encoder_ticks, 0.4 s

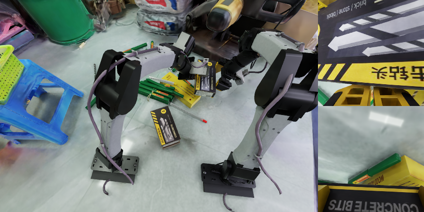R joints -6 122 103 -70 -24 89, 420 -206 103, 5 41 -91, -100 9 -2, 94. L joints -31 121 96 -30 21 67, 429 -96 114, 28 -57 -77, -90 12 -41, 0. Camera -31 10 618, 47 9 -88, 10 -99 -5
1975,3436,3218,1249,1772,3059,94,1691,3429,3143,1705,2284,2813,0

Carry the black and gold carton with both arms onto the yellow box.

2030,3338,3078,1290,1722,3027,94,1675,3274,2961,1760,2298,2743,0
